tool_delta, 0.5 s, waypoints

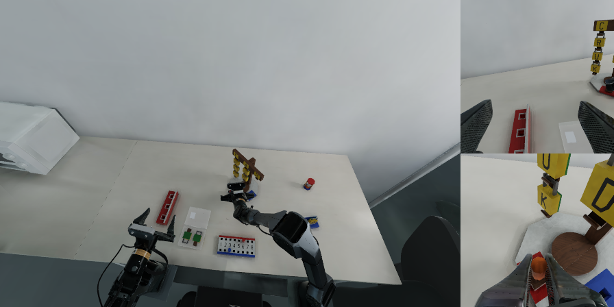R 49 864 456, -9 57 81, 99 0 11, 15. L -252 705 259, 17 17 97, 97 15 -20, 100. Camera 917, 2 78 63, 100 -2 0

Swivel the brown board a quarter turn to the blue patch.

R489530480501500500485
